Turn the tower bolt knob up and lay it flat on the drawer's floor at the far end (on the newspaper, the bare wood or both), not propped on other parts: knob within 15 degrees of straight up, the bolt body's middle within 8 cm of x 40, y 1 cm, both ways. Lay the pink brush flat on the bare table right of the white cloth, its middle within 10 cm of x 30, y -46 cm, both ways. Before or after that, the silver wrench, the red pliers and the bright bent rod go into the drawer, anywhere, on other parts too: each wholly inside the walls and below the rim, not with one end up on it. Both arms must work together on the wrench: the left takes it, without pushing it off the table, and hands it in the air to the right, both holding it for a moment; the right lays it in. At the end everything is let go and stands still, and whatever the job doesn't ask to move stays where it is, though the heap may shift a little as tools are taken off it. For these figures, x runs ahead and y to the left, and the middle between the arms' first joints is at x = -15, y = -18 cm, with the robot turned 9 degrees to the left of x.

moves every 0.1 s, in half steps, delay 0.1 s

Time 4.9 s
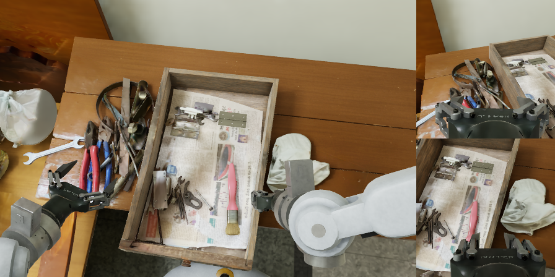C569 R529709297490593537599507510045e615596287 L437706312532557576592502460102e417659164

R424512479490508495494
R443526491491506495500
R466538505494506497500e464566527
R484540505494506497500e483568516
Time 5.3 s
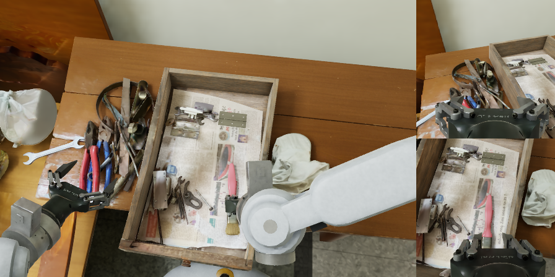C569 R517713295496595531600503505038e601607298 L437706312532557576592502460102e417659164

R484534501494504497500
R486526503496502496500
R492516503
R500514502498502498500
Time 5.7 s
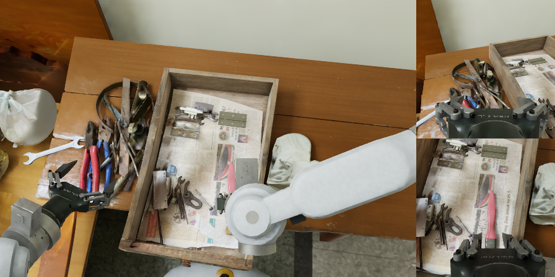C569 R514719296498596528600501502038e597616300 L437706312532557576592502460102e417659164

R502516502
R502516500498502498500e500518500
R500514502
R498512502498502498500
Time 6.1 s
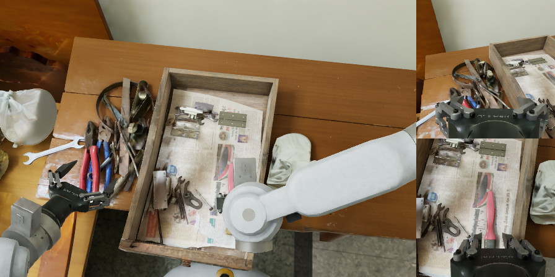C569 R515722296500596527600500501038e597618300 L437706312532557576592502460102e417659164

R498512504
R500512502
R500508500
hold
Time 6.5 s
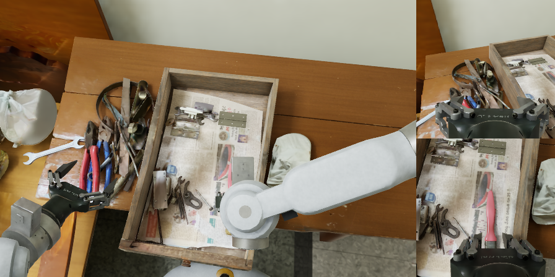C569 R514724297501596527600499500038e596620301 L437706312532557576592502460102e417659164

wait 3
R500518504498500500495
R501534508498502500495
R503544510498502500494
R501544510
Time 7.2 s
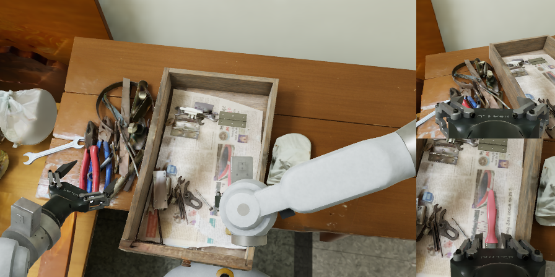C569 R514728298500597526600500500034e596622301 L437706312532557576592502460102e417659164

R503538510
R503532508
R502518504500500498469
R502508500500500498469
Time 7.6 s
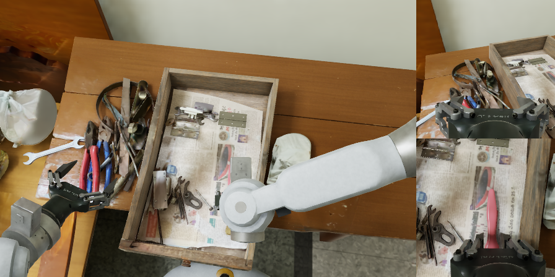C569 R514735300501597526600500500026e595626301 L437706312532557576592502460102e417659164

R500500500500500500480
R500500500500500500484
R500500500500500500484
R500500500500500500484
R500486500
R500470500
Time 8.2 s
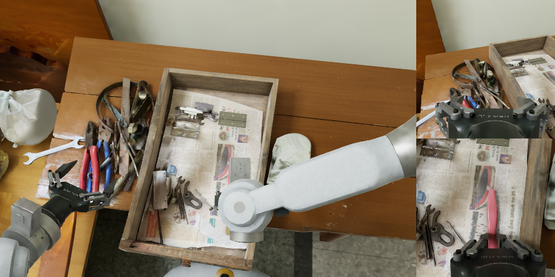C569 R514735299501597525600499500017e595625301 L437706312532557576592502460102e417659164

R498440502
R498420502
R496412504
R496414502
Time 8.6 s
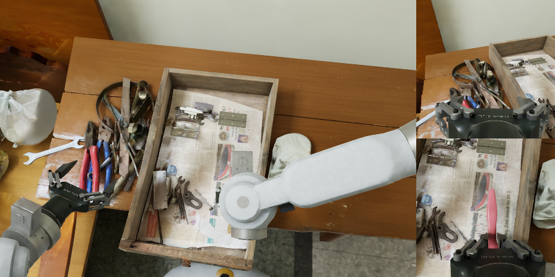C569 R515724299502597525600498500017e597620300 L437706312532557576592502460102e417659164

R496434504
R494452505
R498476502e508500497
R498488502e506508497
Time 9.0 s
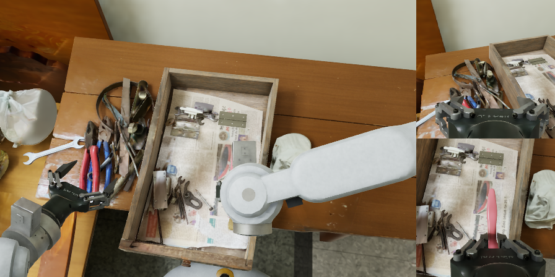C569 R515713300501597525600499500017e599614299 L437706312532557576592502460102e417659164

hold
hold
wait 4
R518500502 L509502507492496503500
R537500507500496500490 L517504513482494506500
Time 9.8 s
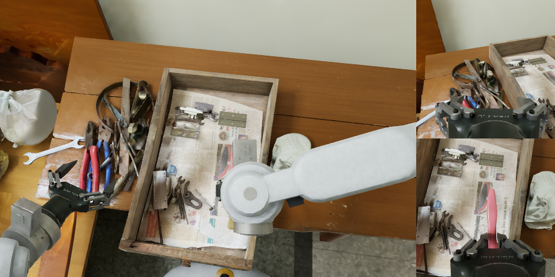C569 R515712300501597526600499500017e601614298 L437707312531558575592502461102e415659165

R559500513500492500490 L528494518484496505493e398462553
R572500514500492500490 L526494518486494505493e349400568
R569500512500494498490 L522508504482496506494
R567500512500492498490 L522506504484498505494
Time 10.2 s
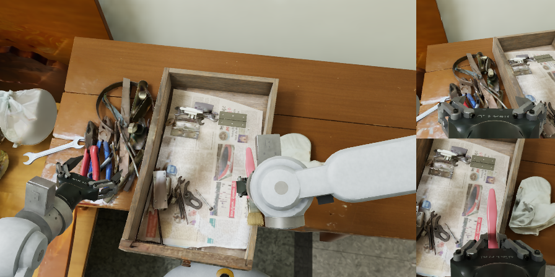C569 R526711302499597526600500505017e614612291 L440707315524567570594500467096e397651176

R572500514500492500490 L519504508484496505495
R575500513500494500490 L519502510484496505500e417434606
R575500513498494500490 L519502508484496505495e433446608
R575500513498492500490 L519502508485496507500
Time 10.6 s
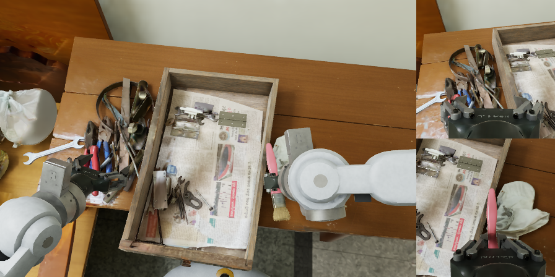C569 R539711305497597525599499512017e628610279 L444708317520576562596499471090e380638195

R576498515500492500490 L521502510487496507500
R575500513500494500490 L523500508486496505495
R575500513500494500490 L523502506484496503495e472448613
R575500513500494500490 L519500508486494505500e476438617
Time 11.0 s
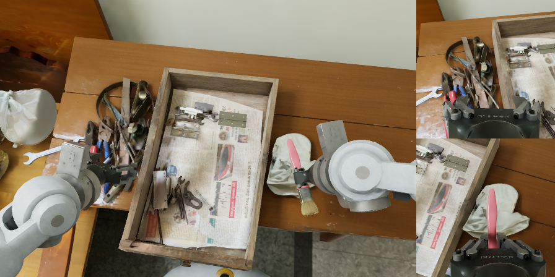C569 R554711308495597525598500520017e640609264 L448708318515583554597499475085e372633216

R576500515500494500490 L515504507485494507495
R576500517500492500490 L518504504484494505500
R574500517500494500490e524486434 L517500509486494505500
R576500515500494500490e517474442 L520500498490494505492
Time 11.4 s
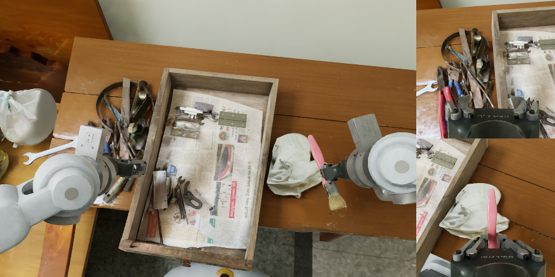C569 R568711311493597525596500527017e647609249 L453709318510589544598500479080e370623238

R580498515500492498490 L523502492492492505493
R578500517500494498490 L531504483492492503495
R582500519500494496490 L530504475492492503490
R584500517500492498490e480422482 L529506467490492503491
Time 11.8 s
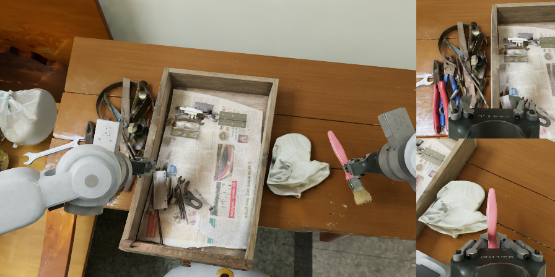C569 R581711314491597525594500533017e648598240 L458710316505592539599501485072e373616254

R584500517500492498490e482438482 L529504467490492503493
R580518515500494498490 L529504463490490503488
R572534514500494498490 L528504457490488503490
R563542508498494500490e493488513 L528504455490490505493
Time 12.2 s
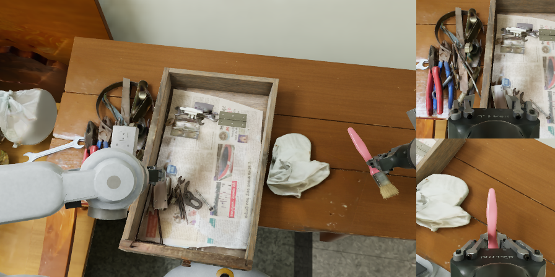C569 R596713317490597524592499540017e645589238 L463711309500595532600502493059e378611268

R551552505500494500490e483480534 L525512462490490505492
R546564502500492496490 L523520466490490503493
R536570495498492498490 L519524470488490503495
R528570496498494500490 L516528476488488503500
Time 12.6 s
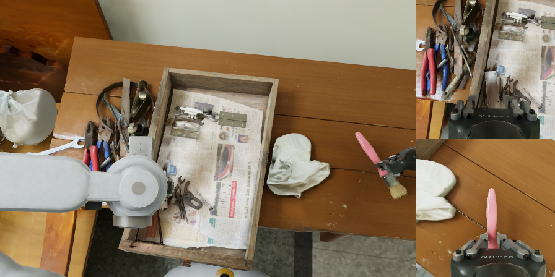C569 R605723318489596524589499546017e644588243 L468714301496597525600504501050e386608281

R524568498498494500490e481504558 L514534481490488503500
R514554499e477498556 L507534489492490503500e534504541
R512540497 L504534500492492503500e527506530
R506520495498502498520 L498520504496494502500
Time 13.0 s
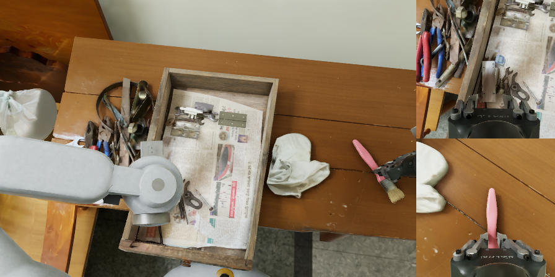C569 R608735318487596523587500549017e642590251 L471720298492598518599506508049e393609290

R502506500500500500520 L500508504
R498498504502500500517 L502500500
R500500502500500500505
hold
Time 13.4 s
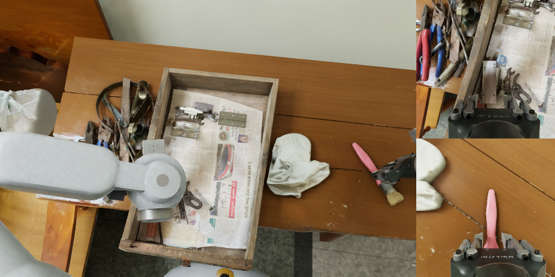C569 R608737318488597523587499549035e641591252 L470722298491598517599507510049e394609291

hold
hold
R500484502
R500470502
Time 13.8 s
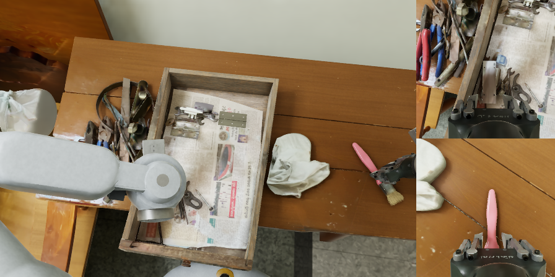C569 R608736318488597522587500549036e641591252 L471722298491598517599507510049e394609291

R500446500
R500440496e488450477
R500452500e481452492
R502462500
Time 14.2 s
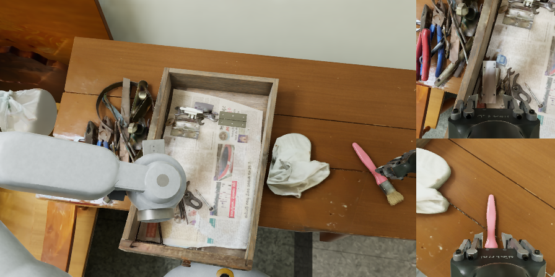C569 R608726318488597523587500548036e640585248 L471722298491598517599507510049e394609291

R502464496
R500466498
R500474498e476462504 Le496510496
R502480498e471460513 Le496510496
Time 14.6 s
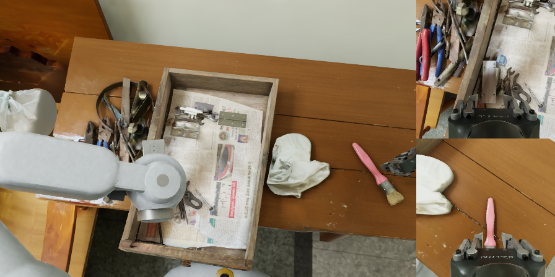C569 R608719318487597523587500548036e638579246 L471722298491598517599507510049e394610291

R506486497
R504490496
R500490496
R500488496e479476508
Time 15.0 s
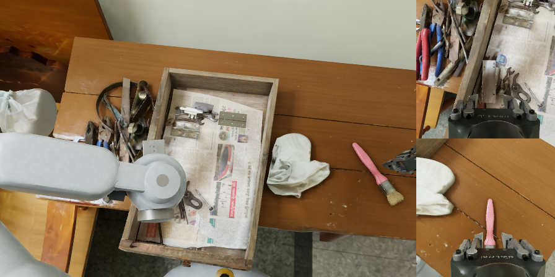C569 R608716318488597523587500549036e635574247 L471722298491598517599507510049e394611291

R500488498e475472512
R504490498
R502492496
R502496496
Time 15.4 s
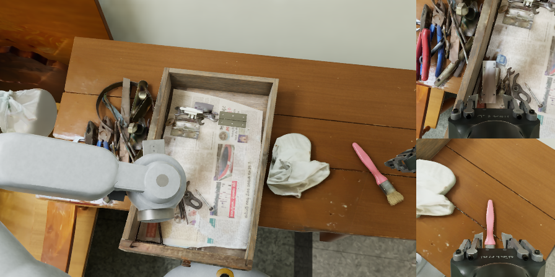C569 R608714318488597523587500549036e632570248 L471722298491598517599507510049e394611291

hold
Re492494505
Re492494505
hold
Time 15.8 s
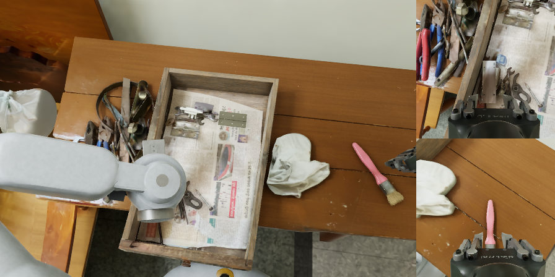C569 R608714318488597523587500549036e631570248 L471722298491598517599507510049e394611291

hold
hold
L496518504
L495534509500498500500
L491544509
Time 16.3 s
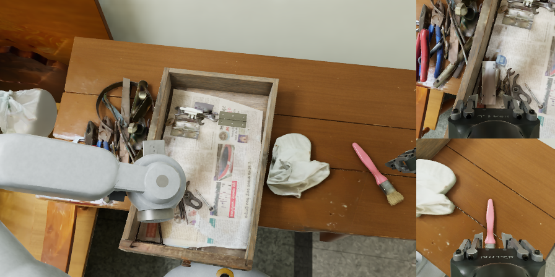C569 R608714318488597522587500549036e631569248 L470724298491598517599507510049e394612291

L493544511
L495540509
L497534506
L496518504500498500460
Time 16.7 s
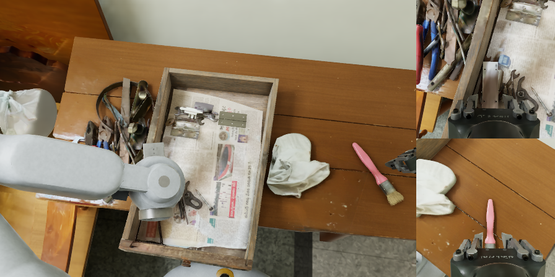C569 R608714318488597522587500549036e631569248 L469732300491598517599507510049e395615293

L498506502500498500460
L500502502500500500461
L500502502500500500469
L500500502500500500469
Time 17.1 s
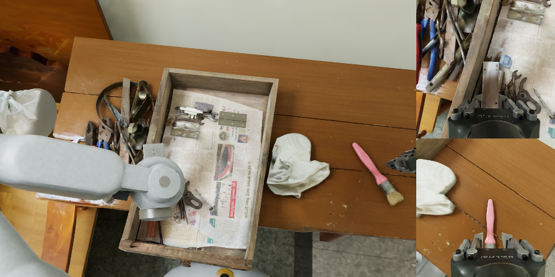C569 R608714318488597522587500549036e631569248 L469733300491598517599507511032e395615293

L500500500500500500469
L504482500
L506462499
L516434505
L525418506
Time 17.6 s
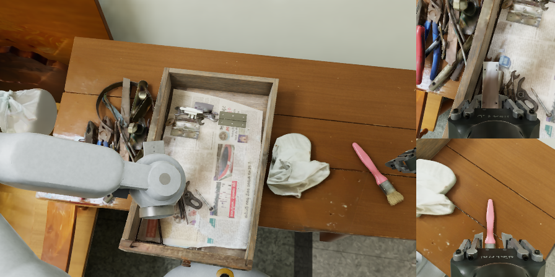C569 R608714318488597522587500549036e631569248 L469728300490598516599508511032e395613293

L527430510
L523448510
L512474505
L506488503
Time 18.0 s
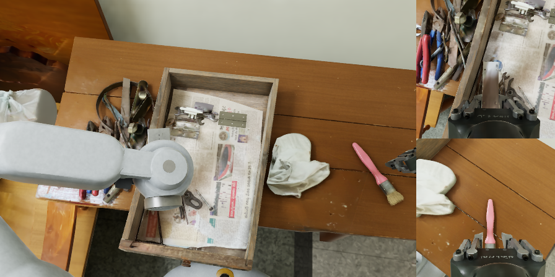C569 R608714318488597522587500549036e631569248 L474717301491598516599507511032e395608292

hold
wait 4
R480492506501502510500 L513492511503502486490
R461484512500504520500 L526482520508504473490
R446474521501504530500 L530476525511504467490
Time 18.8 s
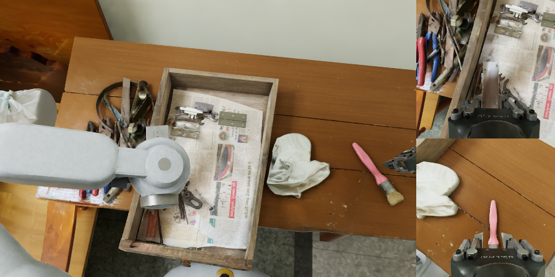C569 R605713318483596522588504548036e631570248 L476715303498598518600501510032e392609289

R438470526501504534500 L534476523511506465490
R462480520502504524500 L521486514506504477490
R461482518500504524500 L521486514506504477490e462526439
R443476519499504532500 L530480521509506467490e457532422
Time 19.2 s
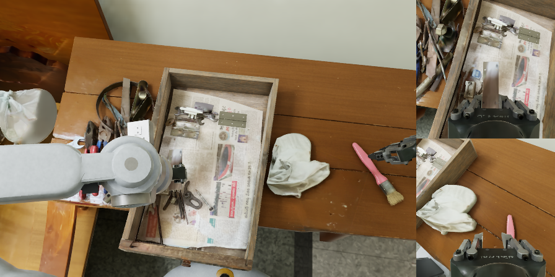C569 R595708321465591523586522546036e635573246 L482711307518595524598480506032e381612274

R461482518500504522500 L520486516506502475490
R461484518502504522500 L519488514506504477490
R441478519501504532500 L530482523509506469490
R457486516500504524500 L516490517504502480490
